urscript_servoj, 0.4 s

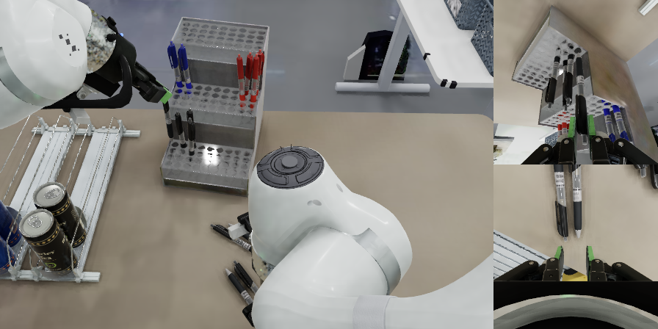R joints 23 -8 30 -144 7 132 15, 253 -72 53, -9 -6 -99, 55 -84 0, 29. L joints -17 2 -3 -121 -36 149 -117, 613 147 204, 33 -48 -81, 82 58 -1, 15. Camera 8 5 719, 65 -2 -76, 0 -100 2
servoj([0.4035, -0.1383, 0.5152, -2.5142, 0.1222, 2.3099, 0.2675]) # right
rq_move(171) # right
servoj([-0.3012, 0.0381, -0.0439, -2.1097, -0.6317, 2.6067, -2.0413]) # left
rq_move(212) # left

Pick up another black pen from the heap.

servoj([0.4086, -0.1739, 0.5207, -2.5729, 0.1297, 2.3912, 0.2500]) # right
rq_move(228) # right
servoj([-0.3052, 0.0500, -0.0451, -2.1028, -0.6336, 2.6137, -2.0417]) # left
rq_move(255) # left
